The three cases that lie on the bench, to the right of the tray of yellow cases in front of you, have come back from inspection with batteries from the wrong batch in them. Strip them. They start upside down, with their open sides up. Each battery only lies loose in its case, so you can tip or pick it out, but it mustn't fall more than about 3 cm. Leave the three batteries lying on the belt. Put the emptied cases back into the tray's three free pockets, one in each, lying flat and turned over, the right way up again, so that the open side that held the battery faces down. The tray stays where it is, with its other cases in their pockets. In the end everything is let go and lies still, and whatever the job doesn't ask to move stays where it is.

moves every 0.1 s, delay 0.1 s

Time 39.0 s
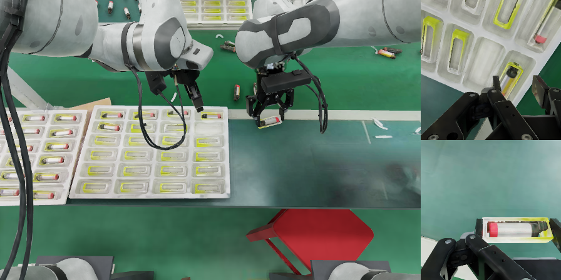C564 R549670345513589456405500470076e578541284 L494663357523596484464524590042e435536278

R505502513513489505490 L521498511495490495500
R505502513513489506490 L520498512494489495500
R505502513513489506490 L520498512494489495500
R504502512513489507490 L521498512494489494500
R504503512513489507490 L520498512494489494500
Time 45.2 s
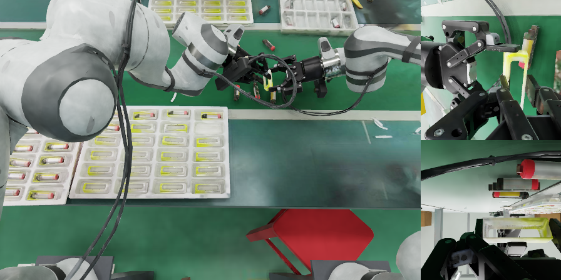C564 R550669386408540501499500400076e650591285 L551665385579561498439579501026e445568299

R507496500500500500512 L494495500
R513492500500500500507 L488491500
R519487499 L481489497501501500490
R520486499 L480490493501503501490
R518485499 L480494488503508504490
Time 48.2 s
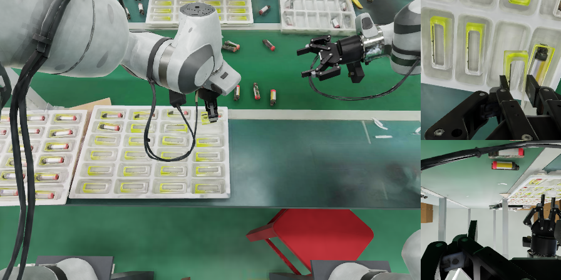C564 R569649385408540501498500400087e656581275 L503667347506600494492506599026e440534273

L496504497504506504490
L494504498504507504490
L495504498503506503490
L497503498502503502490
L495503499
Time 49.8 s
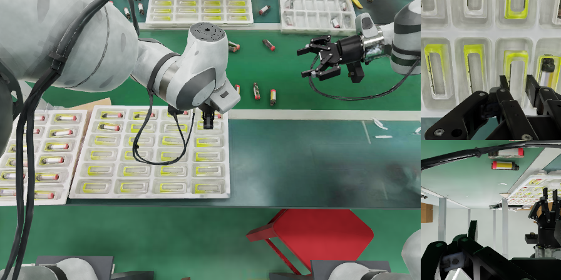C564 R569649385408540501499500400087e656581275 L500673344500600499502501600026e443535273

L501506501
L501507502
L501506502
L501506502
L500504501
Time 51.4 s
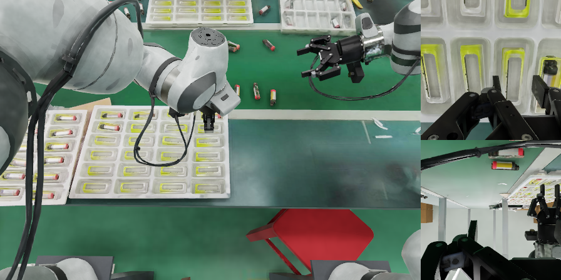C564 R569649385408540501499500400087e656581275 L501674345500600500502500600042e443535273

L499471498
L499471498
L499471498
L499475498
L499478498
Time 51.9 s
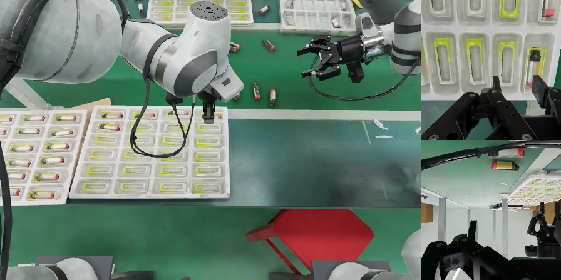C564 R569649385408540501499500400087e656581275 L501659345500600500501500600042e439530268

L500489499
L500496499
hold
hold
hold
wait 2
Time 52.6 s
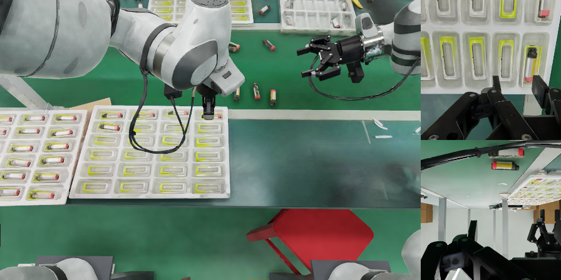C564 R569649385408540501499500400087e656581275 L501656345500600500501500600042e437529266

hold
hold
hold
hold
hold
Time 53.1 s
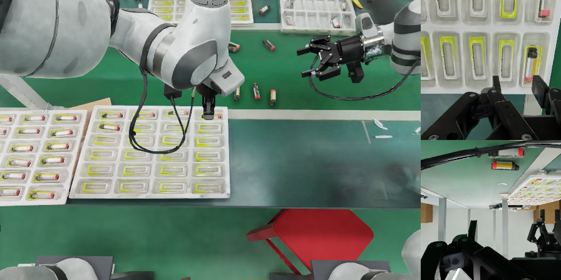C564 R569649385408540501499500400087e656581275 L501656345500600500501500600042e437529266

hold
hold
hold
hold
hold
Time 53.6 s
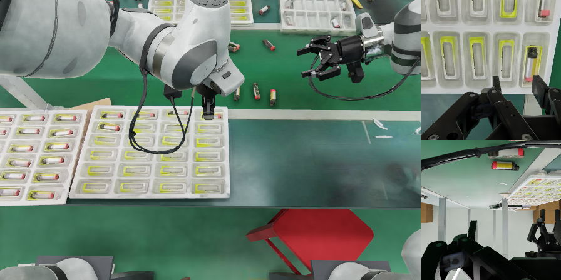C564 R569649385408540501499500400087e656581275 L501656345500600500501500600042e437529266

done
